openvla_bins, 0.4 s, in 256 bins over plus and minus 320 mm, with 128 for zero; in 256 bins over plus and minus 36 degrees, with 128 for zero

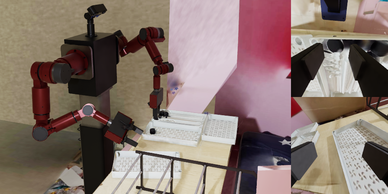R -40 199 1592, 87 49 5, -28 58 -76, 78. L 68 101 2026, 0 94 35, 30 -33 89, 42. Camera 851, 0 -94 -34

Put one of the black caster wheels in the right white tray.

142 119 135 146 102 158 254 128 128 128 128 128 128 135
